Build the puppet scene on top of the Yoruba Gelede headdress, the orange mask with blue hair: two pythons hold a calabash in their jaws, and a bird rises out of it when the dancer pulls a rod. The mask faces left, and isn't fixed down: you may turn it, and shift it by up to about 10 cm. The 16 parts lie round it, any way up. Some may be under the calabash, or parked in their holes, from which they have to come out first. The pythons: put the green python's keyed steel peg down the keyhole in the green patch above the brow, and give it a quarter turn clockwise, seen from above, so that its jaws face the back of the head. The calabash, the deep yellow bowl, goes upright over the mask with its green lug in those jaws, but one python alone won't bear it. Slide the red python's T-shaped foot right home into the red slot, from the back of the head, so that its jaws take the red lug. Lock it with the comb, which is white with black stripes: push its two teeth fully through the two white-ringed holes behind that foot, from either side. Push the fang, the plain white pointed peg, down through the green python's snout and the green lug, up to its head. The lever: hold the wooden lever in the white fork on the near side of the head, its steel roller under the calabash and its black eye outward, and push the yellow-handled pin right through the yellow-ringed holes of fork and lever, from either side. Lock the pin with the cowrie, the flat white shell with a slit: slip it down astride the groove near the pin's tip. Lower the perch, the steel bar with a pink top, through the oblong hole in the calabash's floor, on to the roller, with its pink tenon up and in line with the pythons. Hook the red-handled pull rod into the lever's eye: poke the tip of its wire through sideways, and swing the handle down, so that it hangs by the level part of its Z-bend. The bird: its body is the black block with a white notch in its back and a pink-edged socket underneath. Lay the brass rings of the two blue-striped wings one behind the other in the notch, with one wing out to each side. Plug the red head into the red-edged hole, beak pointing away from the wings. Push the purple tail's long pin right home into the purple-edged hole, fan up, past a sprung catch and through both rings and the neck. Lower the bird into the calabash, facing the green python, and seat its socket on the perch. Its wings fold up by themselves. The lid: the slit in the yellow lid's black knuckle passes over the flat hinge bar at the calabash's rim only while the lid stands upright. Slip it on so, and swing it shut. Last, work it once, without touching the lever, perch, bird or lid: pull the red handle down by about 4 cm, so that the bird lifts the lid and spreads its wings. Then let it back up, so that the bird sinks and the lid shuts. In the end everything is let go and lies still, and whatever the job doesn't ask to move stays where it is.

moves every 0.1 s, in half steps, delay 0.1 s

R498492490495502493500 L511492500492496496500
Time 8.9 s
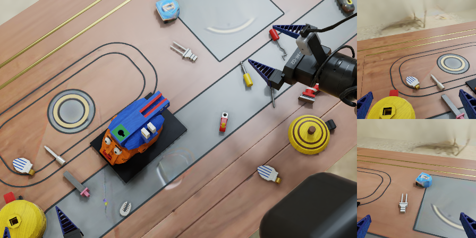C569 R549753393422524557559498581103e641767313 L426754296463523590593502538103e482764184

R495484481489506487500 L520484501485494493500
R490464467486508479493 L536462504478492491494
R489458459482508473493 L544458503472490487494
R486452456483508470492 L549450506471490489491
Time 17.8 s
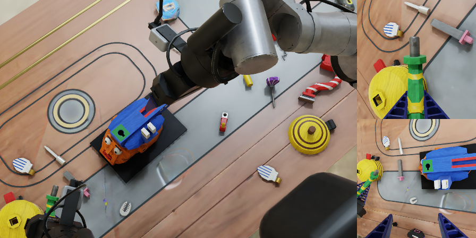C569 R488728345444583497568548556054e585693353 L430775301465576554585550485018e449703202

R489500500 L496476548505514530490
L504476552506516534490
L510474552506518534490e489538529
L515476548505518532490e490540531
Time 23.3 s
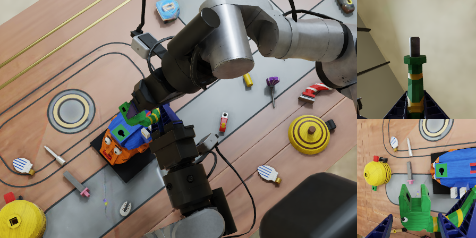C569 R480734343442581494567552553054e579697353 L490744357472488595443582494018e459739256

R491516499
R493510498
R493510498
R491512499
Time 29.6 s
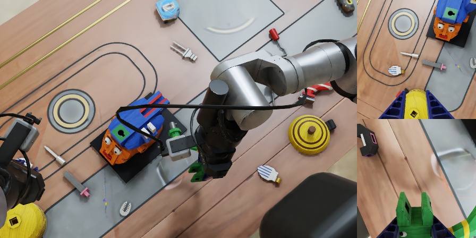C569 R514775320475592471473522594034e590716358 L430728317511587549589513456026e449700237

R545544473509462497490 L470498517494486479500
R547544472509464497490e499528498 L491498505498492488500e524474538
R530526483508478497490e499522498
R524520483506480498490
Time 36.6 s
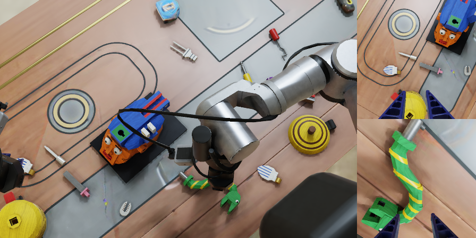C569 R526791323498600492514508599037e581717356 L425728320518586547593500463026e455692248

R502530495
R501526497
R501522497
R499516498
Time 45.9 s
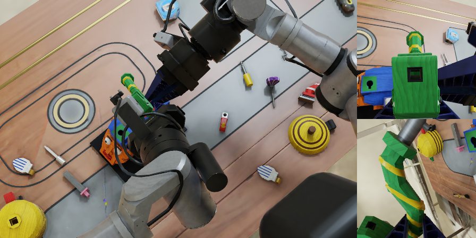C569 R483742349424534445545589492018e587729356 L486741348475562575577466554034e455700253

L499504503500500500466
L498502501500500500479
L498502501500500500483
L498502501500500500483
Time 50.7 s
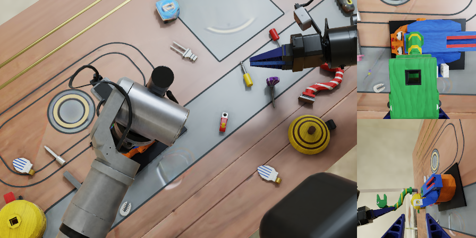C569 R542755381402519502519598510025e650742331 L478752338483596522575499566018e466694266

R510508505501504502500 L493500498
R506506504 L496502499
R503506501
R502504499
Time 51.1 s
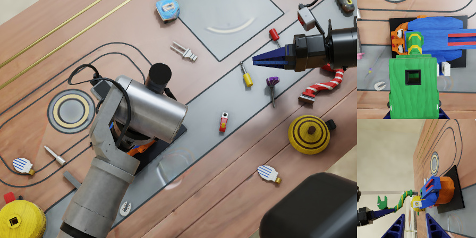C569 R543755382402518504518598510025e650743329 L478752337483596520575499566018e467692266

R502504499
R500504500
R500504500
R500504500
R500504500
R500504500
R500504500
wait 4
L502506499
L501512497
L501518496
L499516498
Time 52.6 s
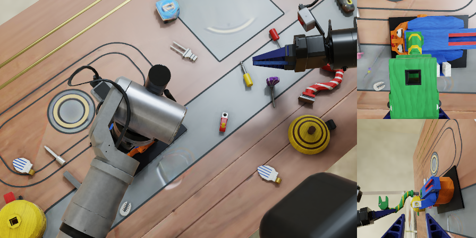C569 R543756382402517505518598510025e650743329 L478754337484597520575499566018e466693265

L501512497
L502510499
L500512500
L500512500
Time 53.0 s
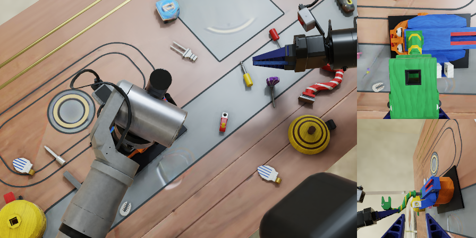C569 R543756382402517505518598510025e650743329 L478756337483597520575499566018e465694265

L500514500e503496501
L501508502e504492501
hold
hold
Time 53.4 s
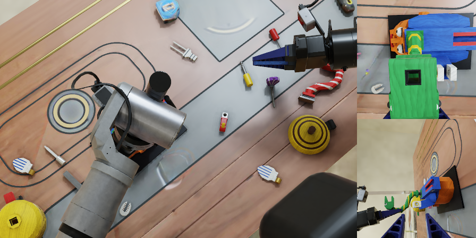C569 R543756382402517505518598510025e650743329 L477759337483597520575499566018e465694265

hold
hold
L502506499
L502512499
L500516500
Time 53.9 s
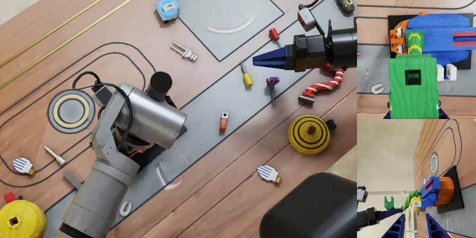C569 R544756382402517505518598510025e650743329 L478759337483596520575499566018e465694265

L501516502
L501516502
L500516500
L502514499
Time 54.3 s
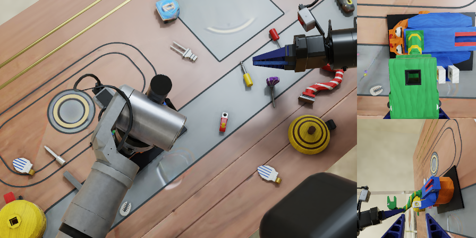C569 R544756382402517505518598510025e650743329 L477762337483597520575499566018e465695265

L502508499
L501504502
L501504502
L500504500
L500504500
L501504502
L501504502
L500504500
L500506500
L501504502
L501504502
L500504500
L500504500
L497504499500508500490
L494504496500516500490
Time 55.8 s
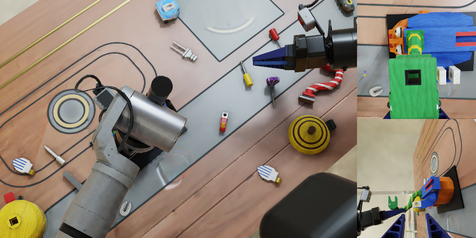C569 R544756382402518505518598510025e650743329 L477762337483596520576499565018e464695264

L489504493500526500490
L486504490500534500490
L484504491500536500490
L484504491500536500490
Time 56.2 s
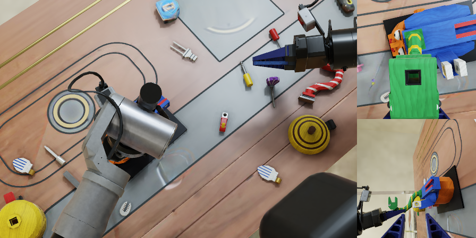C569 R544756382402518505518598510025e650743329 L475762335487596523588500548018e461696261

L483504493500536500490
L481504494500536500490
L481504494499534498490
L480504497499534498490
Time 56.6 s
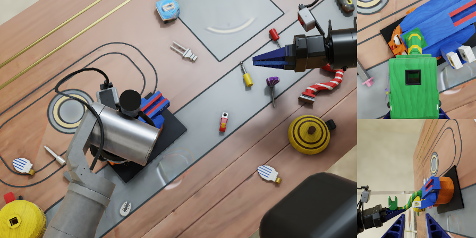C569 R544756382402518505518598510025e650743329 L471762333493596525597501522018e458697257

L480504497499534498490
L480504499500534500490
L480504499500534500490e490522495
L479504501499536498490e493524498
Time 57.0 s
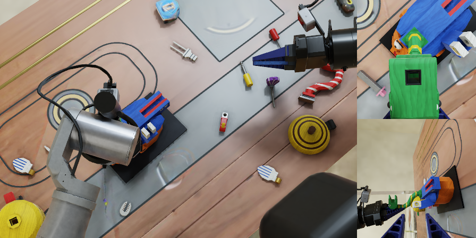C569 R544756382402518505518598510025e650743329 L467762333500597526600501496018e456699255

L480504503499536498490
L480502503499534498490
L481504505500534500490
L481504507500534500490
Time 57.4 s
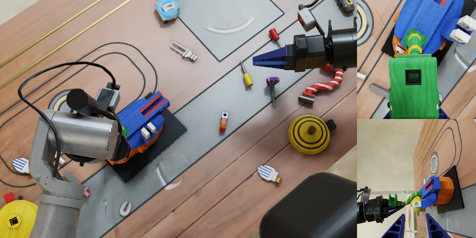C569 R544756382402518505518598510025e650743329 L463762334508596525595500468018e456702255

L481502507498534501490
L482502509497534499490
L488502507499518498490
L489504506499514498490
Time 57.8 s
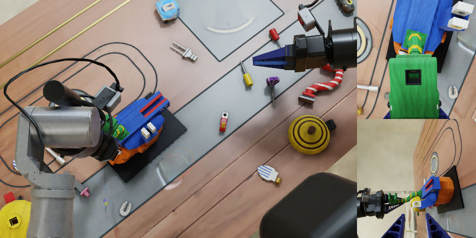C569 R544756382402518505518598510025e650743329 L460762335514597522584500446018e458703259

L488504507500522500490
L489502506498522501490
L490502508498520501490
L488502509500522500490
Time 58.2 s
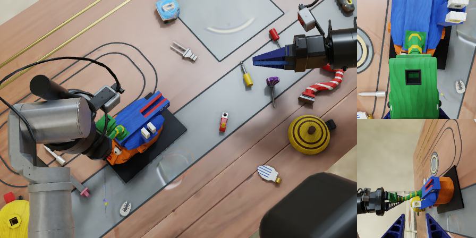C569 R544756382402518505518598510025e650743329 L458762337517597519575500434018e460704263

L488502509500522500490
L493502505498512501490
L496502501
hold
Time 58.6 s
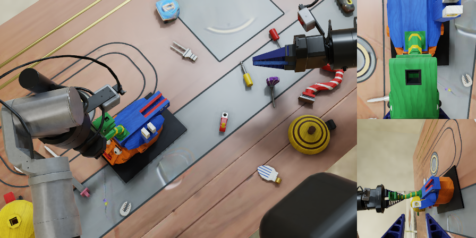C569 R544756382402518505518598510025e650743329 L457762338520597517566500425018e464704267

hold
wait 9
L497502499500498500514
L497502499500498500508
L502502499500500500506
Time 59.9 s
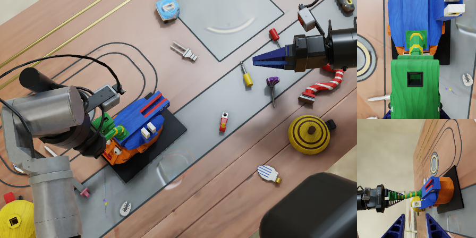C569 R544756382402518505518598510025e650743329 L456762338519597517567500425023e464704267

L504500499
L504500499
hold
L504498499
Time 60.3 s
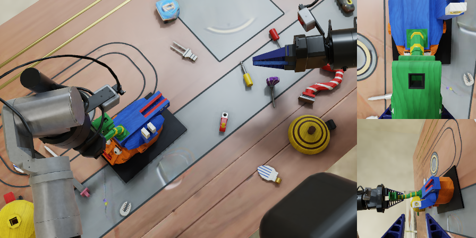C569 R544756382402518505518598510025e650743329 L456763338518597517567500425026e464704267

L501486497
L498472494
L495450493
L495438491
L501458497
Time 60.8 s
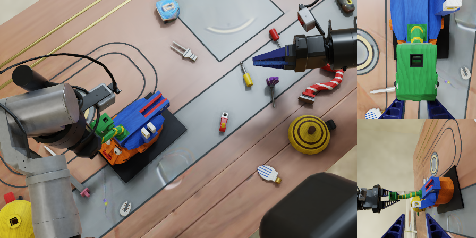C569 R544756382402518505518598510025e650743329 L454757336518597516567500426026e465701267

L507484502
L509498501
L509498501
L509498501
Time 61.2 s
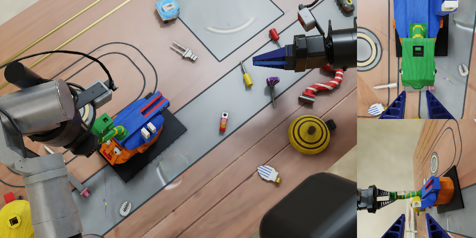C569 R544756382402518505518598510025e650743329 L454753336518597517567501426026e466699268

L509498501
L509496501
L509496501
L506498500
L506498500
L504498501
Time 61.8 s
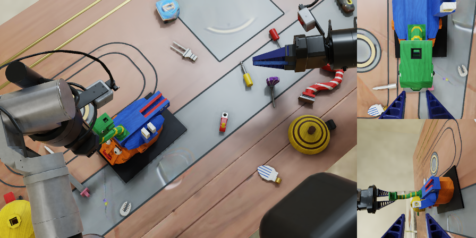C569 R544756382402518505518598510025e650743329 L454753336518597516567500425026e466699268

hold
hold
hold
hold
hold
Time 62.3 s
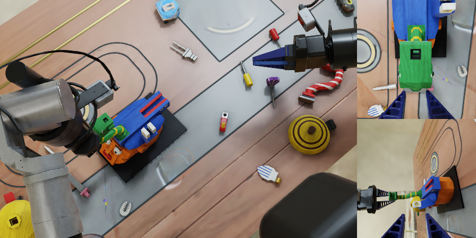C569 R544756382402518505518598510025e650743329 L455753336518597517567500425026e465699267

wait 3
L491508486502492499500
L482514475502484499500
L470524458500474500500
L472530451502470499500
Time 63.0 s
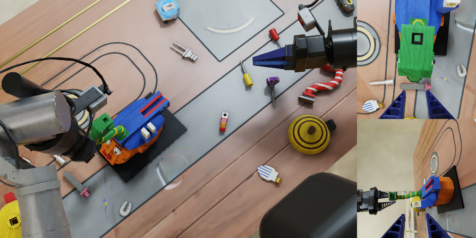C569 R544756382402518505518598510025e650743329 L452755333518597519573500432026e460700261

L478522463500482500500
L481522464500482500506
L474526456503470501506
L476522462501480502500
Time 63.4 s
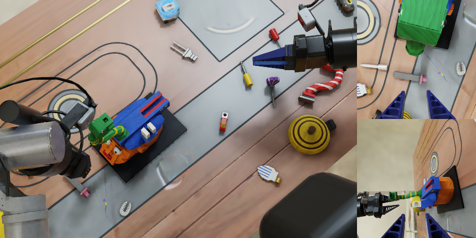C569 R544756382402518505518598510025e650743329 L447759325514596524585501447029e453702250

L481522464500482500500
L472526457502472499500
L474522463500478500500
L479522465500480500505
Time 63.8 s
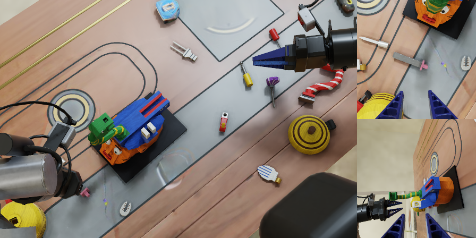C569 R544756382402518505518598510025e650743329 L441764317510596526593501463031e448703238

L471528455503472501505
L473522461499478503500
L480524463498480501500
L471526455502472499500
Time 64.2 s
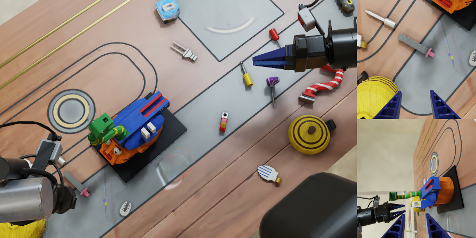C569 R544756382402518505518598510025e650743329 L436768310505596528598501479036e447704229

L473524461500478500500
L479522465500480500500
L471526455502472499500
L473522461500478500500
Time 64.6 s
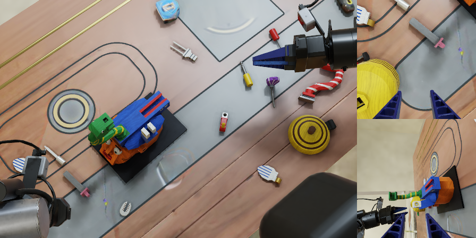C569 R544756382402518505518598510025e650743329 L431772302500595530600501497036e446704221

L478524463500478500500
L471528455501470502500
L475524460498480501500
L482520468500484500500
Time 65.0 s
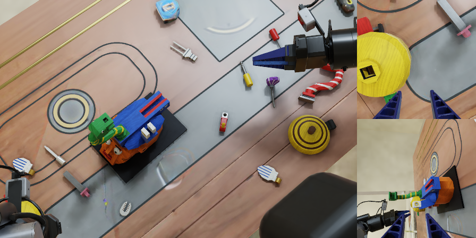C569 R544756382402518505518598510025e650743329 L425777293494595530599501515036e447703213

L478520468502478499500
L475522460500478500500
L488514479500488500500
L491512482500490500500
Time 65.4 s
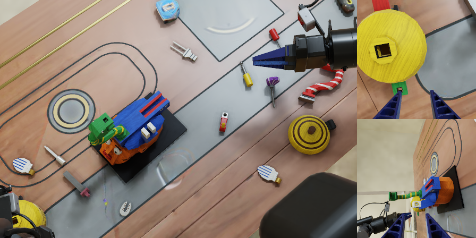C569 R544756382402518505518598510025e650743329 L421780287491595530596500528036e448703208

L489512483500488500500
L486512479498488501500
L490510484500492500500
L493508486500494500500
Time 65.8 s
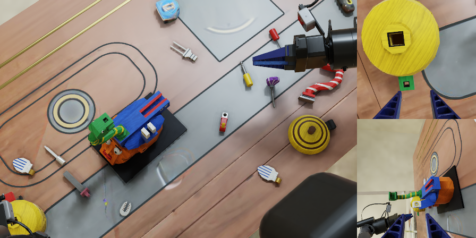C569 R544756382402518505518598510025e650743329 L419782284489595529593500536036e448702206

L493508486500492500500
L493508488500492500500
L493508486500494500500
L494506489
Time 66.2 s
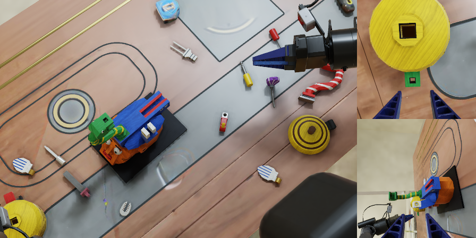C569 R544756382402518505518598510025e650743329 L417783282487595529592500540036e449702205

L498504494
hold
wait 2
L499514503500498500500
L498528505
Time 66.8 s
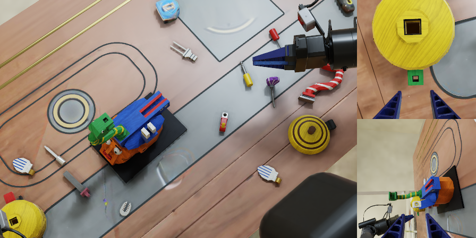C569 R544756382402518505518598510025e650743329 L417784281487595529591500541036e449702205

L499534509
L498530507
L498524507
L498522505
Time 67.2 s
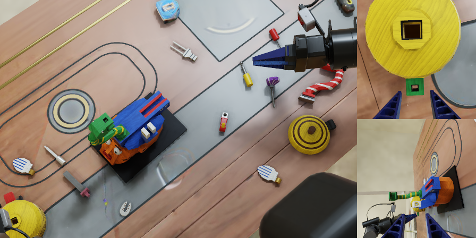C569 R544756382402518505518598510025e650743329 L417790282487595529591500542036e448704206

L498516505
L497514503
L497514503
L499514504
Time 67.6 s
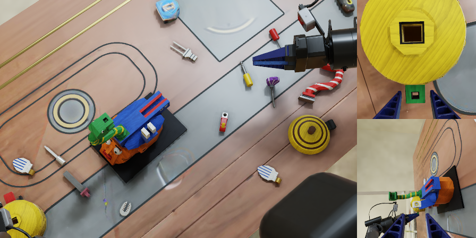C569 R544756382402518505518598510025e650743329 L416793283487595529591500542036e447706207

L499514504
L499510504500498500465
L498504501499498498465
L499502503500500500478
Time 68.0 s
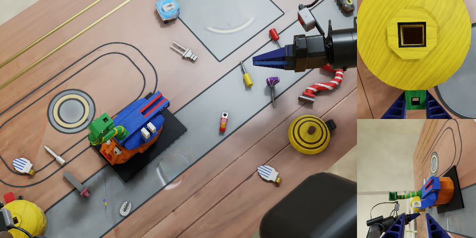C569 R544756382402518505518598510025e650743329 L416795284487595529591500542022e447707208

L501502502500500500479
L503502501500502500479
L503500501500502500479
hold
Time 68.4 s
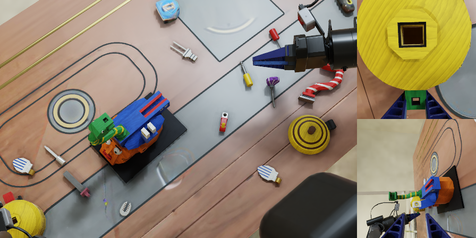C569 R544756382402518505518598510025e650744329 L415795284487595529591500542022e447707208

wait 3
R491496488507494502500 L503486501
R483494476514488503500 L503470501
R469488462522482507500 L508446504502500499490
R462484454525478510500 L518430504505502496490
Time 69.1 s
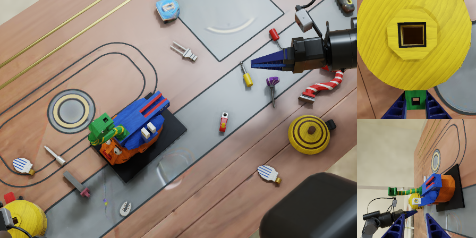C569 R541755379401516501515597518025e649745330 L417792283488595528591499542022e447705208

R473488467515486507500 L515450505
R480492473513488506500 L529470504504504494490
R476492470518486508500 L556478503504506488490
R473488467519484510500 L566472506506506487490
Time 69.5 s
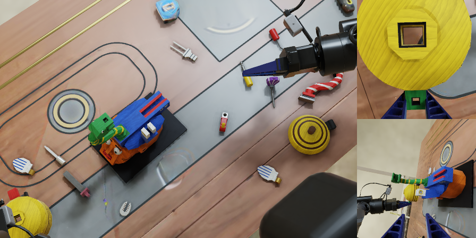C569 R536753373401511491507595532025e646748331 L423783284494595531591493540022e449702205

R473488467519486510500 L567470508508506487490
R473490467519486510500 L567470508507506485490
R473490465517484511500 L565470508508506487490
R473488467517484513495 L565472510508508487490
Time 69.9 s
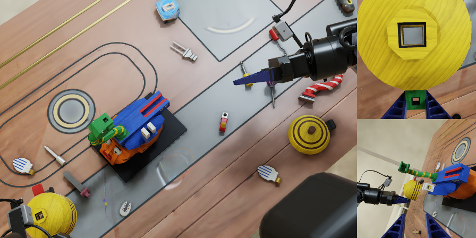C569 R531751366402505482497590544025e641752332 L438778284506594535591481536022e450699201

R474490469517486513495 L567472514507508485490
R473490467517488513500 L565470515507508485490
R475490466517488513500 L564468517509506484490
R474488465517486513500 L561468522509506484490
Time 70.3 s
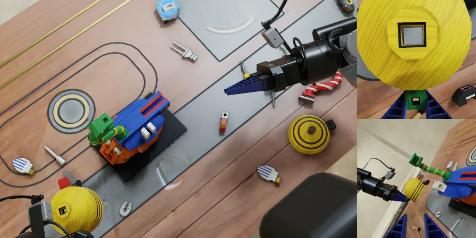C569 R526749359404499473484582554021e636756333 L452773287519590539590468530022e451698200

R473488467518486515500 L562470524509508484490
R474488469518488515500 L560470529509508484490
R473490467516488515500 L559468534509508484490
R475490466516488515500e460522502 L558468536509508484490
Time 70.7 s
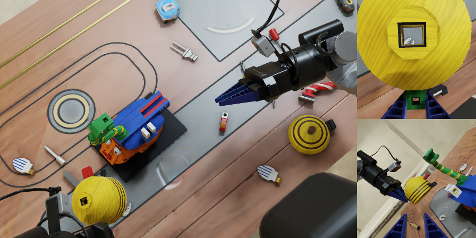C569 R521747353407493464470572562021e630760334 L465768291532585542586456524022e451698201

R473490467516488515500 L555468542508508482490e486526526
R474488469517488517500 L553468547508508482490e484532531
R474490469517490517500 L551470546508506482490
R476490468514490516500 L546470549508506482490
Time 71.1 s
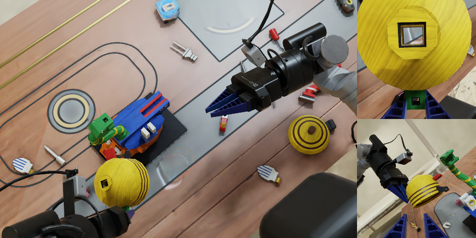C569 R515745346411487455457560568021e622764334 L477762299545578544581444517022e448702206

R475488466514490516500 L541468555508508482490
R473490467515490518500 L540466558508508482490
R484494480509494512500 L538466558508506482490
R494498494 L534468560509506484490
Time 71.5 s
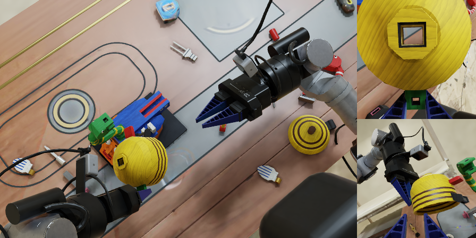C569 R511743340416482448446547570021e616766334 L486756310557569545573433510022e446707215

L531470557509506484490
L520478537507504489490
L513482531504502492490
L513482531504502492490
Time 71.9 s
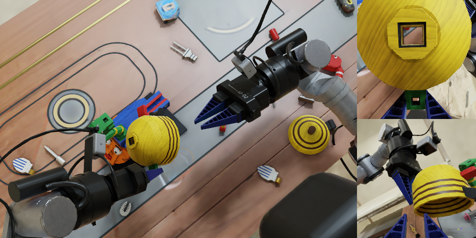C569 R510743339417481448446547570021e615767334 L492752319565561546567426504022e445712224

L515482531505504492490e502522533
L510486526504502494490e501520527
L506490523502502495490
L504492518
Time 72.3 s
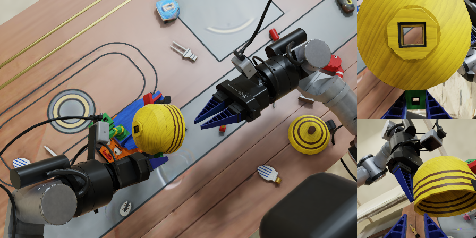C569 R510743339417481448446547570021e615767334 L495749324569556545563422501022e446715230

Re492506495 L505490515503500497490
Re490506495 L505490513
R501498502 L505492515503502497490
R501498502 L505492515
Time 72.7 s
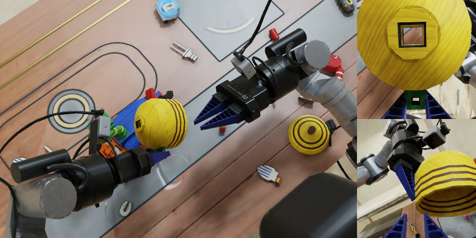C569 R510743339417481448446547570021e614767333 L496748326570555546561421500022e446716232

R503498501 L504492511503500497490
L502494506
L499496504
hold
